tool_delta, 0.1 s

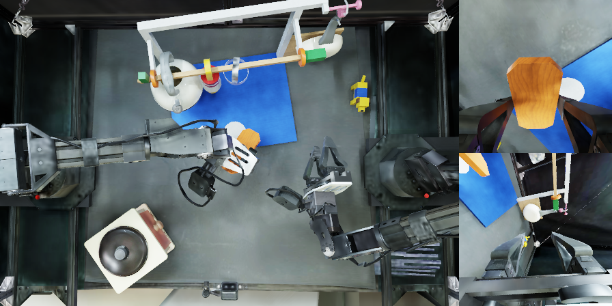R 198 681 56, -6 29 96, 18 -94 29, 56. L 19 762 51, 30 95 -4, -81 28 51, 51. Camera 870, -1 100 6, 100 1 0

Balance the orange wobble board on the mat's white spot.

R482502527510486514501 L480530517486489518489
